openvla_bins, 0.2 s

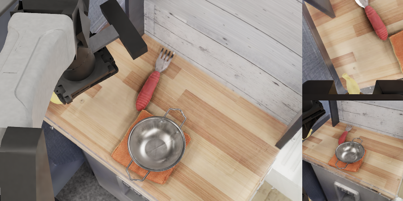R -144 -12 749, 4 23 97, 54 82 -22, 17. Camera 763, 0 -39 -92

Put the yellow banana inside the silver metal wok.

147 140 126 123 124 118 1
